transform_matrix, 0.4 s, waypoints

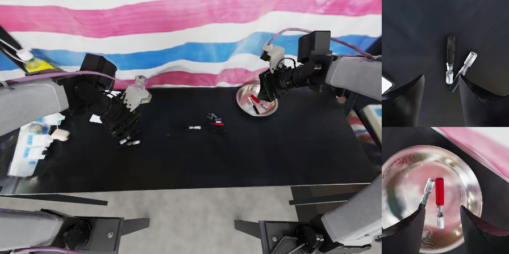R 455 -257 57, 49 40 -78, 62 -79 -1, 46. L 306 228 57, 22 -23 -95, -77 -64 -2, 45. Camera 57 -2 551, 46 2 -89, 2 -100 -1
right matrix: 0.618 0.616 0.489 0.455 0.473 -0.788 0.395 -0.257 0.628 -0.013 -0.778 0.057; gripper: 0.046
left matrix: 0.598 -0.771 0.219 0.306 -0.735 -0.637 -0.234 0.228 0.320 -0.021 -0.947 0.057; gripper: 0.045

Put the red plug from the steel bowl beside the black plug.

right matrix: 0.617 0.617 0.489 0.455 0.474 -0.787 0.395 -0.256 0.628 -0.012 -0.778 0.050; gripper: 0.031
left matrix: 0.596 -0.778 0.199 0.303 -0.731 -0.628 -0.267 0.217 0.333 0.014 -0.943 0.047; gripper: 0.028
